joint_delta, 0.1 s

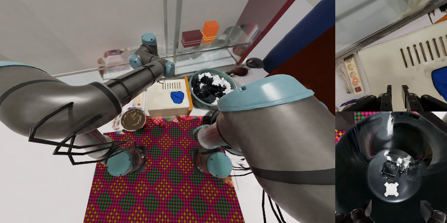R joints 16 -97 132 -125 -90 21, 227 -571 94, -1 0 -100, 100 -8 -1, 87. L joints 64 -72 97 -115 -90 -192, 585 114 139, 0 0 -100, -24 -97 0, 22. Camera 67 9 747, 38 1 -93, 2 -100 -1

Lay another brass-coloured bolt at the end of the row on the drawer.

R500500500500500500501 L527492544464500552501
